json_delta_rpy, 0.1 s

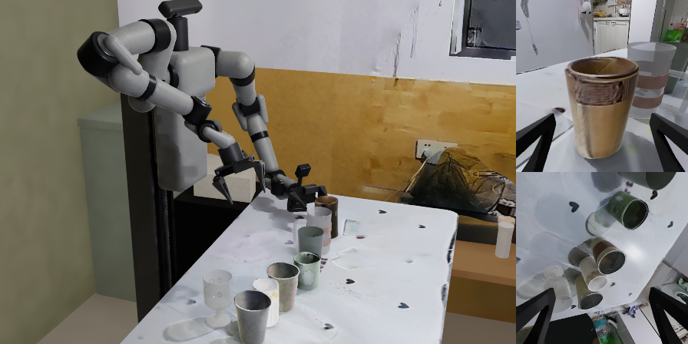R 349 -206 256, 43 -6 -90, 85 36 38, 89. L 404 186 83, 81 -59 -4, -59 -81 0, 89. Base. Camera 1002 -1530 857, -40 85 -34, 91 42 0

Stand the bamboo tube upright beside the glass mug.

{"right": {"grip": 1.00}, "left": {"position": {"x": -12.7, "y": 7.3, "z": 17.7}, "rotation": {"roll": -0.1, "pitch": 0.2, "yaw": -0.1}, "grip": 1.00}}
